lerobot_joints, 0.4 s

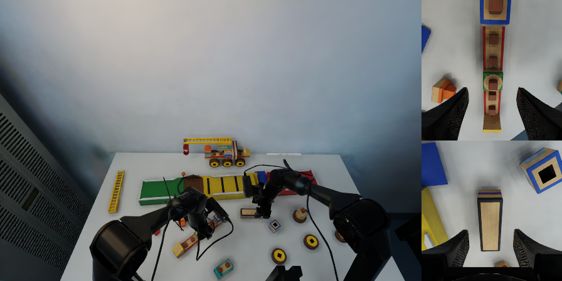R joints 26 105 -67 16 51 -72, 293 -88 66, -2 25 -97, -100 1 2, 53. L joints -35 90 -50 -3 53 17, 208 138 71, 0 -1 -100, -78 -63 0, 60. Camera -112 80 872, 70 2 -72, 1 -100 -1
{"right_j1.pos": 26.4, "right_j2.pos": 105.3, "right_j3.pos": -67.0, "right_j4.pos": 16.4, "right_j5.pos": 51.1, "right_j6.pos": -72.4, "right_grip.pos": 53, "left_j1.pos": -35.1, "left_j2.pos": 89.5, "left_j3.pos": -49.9, "left_j4.pos": -3.5, "left_j5.pos": 53.2, "left_j6.pos": 17.3, "left_grip.pos": 61}

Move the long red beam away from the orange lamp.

{"right_j1.pos": 26.4, "right_j2.pos": 105.3, "right_j3.pos": -67.0, "right_j4.pos": 16.4, "right_j5.pos": 51.1, "right_j6.pos": -72.4, "right_grip.pos": 53, "left_j1.pos": -35.5, "left_j2.pos": 91.3, "left_j3.pos": -49.1, "left_j4.pos": -3.4, "left_j5.pos": 51.3, "left_j6.pos": 17.3, "left_grip.pos": 62}
